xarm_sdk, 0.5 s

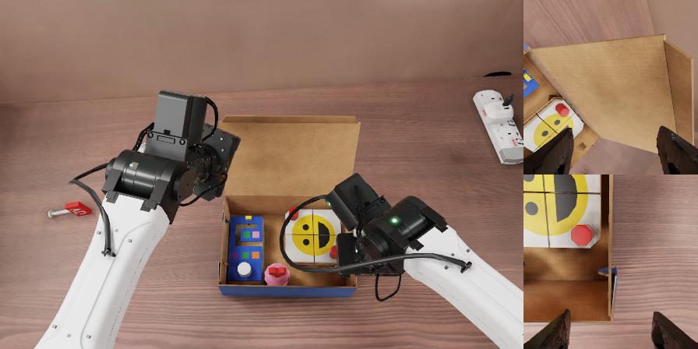R 242 -118 148, 16 -2 -99, -7 -100 1, 49. L 390 108 285, 56 -32 -76, 66 -38 65, 55. Camera 10 55 898, 49 -1 -87, -4 -100 -1
right.set_servo_cartesian([242.4, -118.4, 148.1, 179.3, -9.4, -3.7])
right.set_gripper_position(427)
left.set_servo_cartesian([389.9, 107.5, 285.3, 139.7, -0.4, 60.2])
left.set_gripper_position(482)

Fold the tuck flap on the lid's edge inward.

right.set_servo_cartesian([242.4, -118.5, 148.0, 179.3, -9.4, -3.7])
right.set_gripper_position(437)
left.set_servo_cartesian([424.9, 99.6, 316.8, 133.6, 10.3, 75.5])
left.set_gripper_position(522)
